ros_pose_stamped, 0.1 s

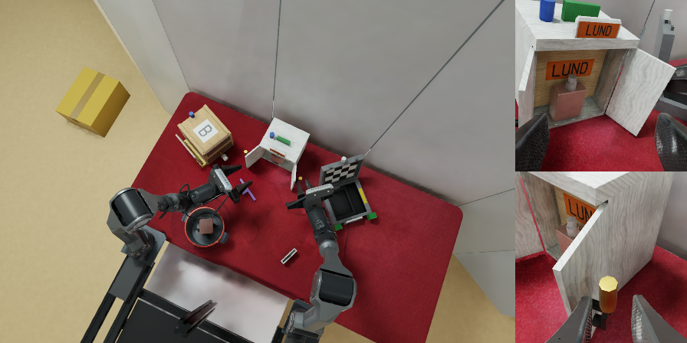R 420 -124 124, 69 59 -42, 65 -76 1, 24. L 352 76 167, 79 -57 -22, -53 -82 24, 69. Camera 99 -110 1290, 24 13 -96, 42 -91 -1
right_pose: {position: {x: 0.4202, y: -0.1240, z: 0.1239}, orientation: {x: -0.789, y: -0.297, z: -0.506, w: 0.182}}
right_gripper: {position: 0.0238}
left_pose: {position: {x: 0.3515, y: 0.0756, z: 0.1667}, orientation: {x: 0.768, y: -0.147, z: 0.564, w: 0.266}}
left_gripper: {position: 0.0687}

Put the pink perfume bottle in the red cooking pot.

right_pose: {position: {x: 0.4089, y: -0.1325, z: 0.1328}, orientation: {x: -0.788, y: -0.293, z: -0.508, w: 0.187}}
right_gripper: {position: 0.0235}
left_pose: {position: {x: 0.3590, y: 0.0746, z: 0.1610}, orientation: {x: 0.766, y: -0.140, z: 0.579, w: 0.241}}
left_gripper: {position: 0.0701}
